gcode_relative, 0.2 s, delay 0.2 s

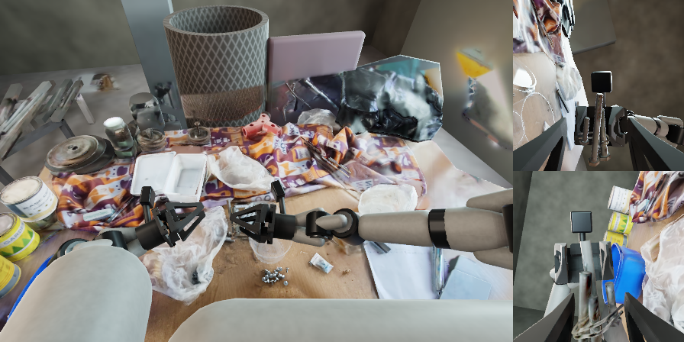R 397 109 187, 13 99 1, 24 -3 -97, 41. L 410 194 205, 53 -85 4, -24 -11 96, 50. Base. Camera 65 60 691, 70 0 -71, 0 -100 0

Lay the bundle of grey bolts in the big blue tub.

T1 G91 G1 X1.5 Y5.7 Z2.5 A1.3 B-0.1 C0.1 S30.1
T2 G91 G1 X1.7 Y-4.3 Z0.8 A-1.3 B-0.3 C-0.2 S50.0
